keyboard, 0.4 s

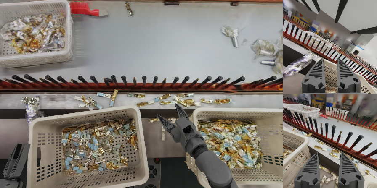R 139 712 110, -30 66 68, 87 -11 49, 91. L -464 639 -48, 9 18 98, 85 -53 2, 58. Camera 1004, 2 96 27, 100 -2 0

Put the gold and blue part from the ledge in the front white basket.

R> a11 f8 w22 k8 q13 l6 x22 L> a34 f17 s33 i2 l16 x15
